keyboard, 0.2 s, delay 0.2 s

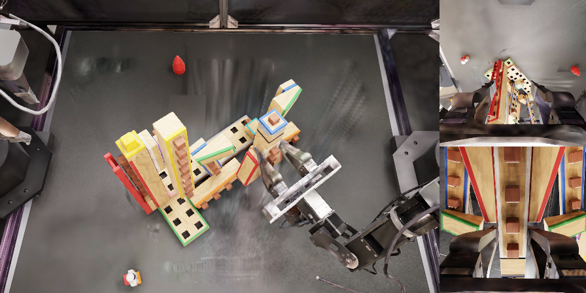R 83 551 250, -59 -2 81, -81 1 -59, 31. L -278 442 246, 32 95 1, -1 -1 100, 53. Camera 729, 0 91 41, 100 0 0

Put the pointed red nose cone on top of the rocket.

R> a5 w7 x31
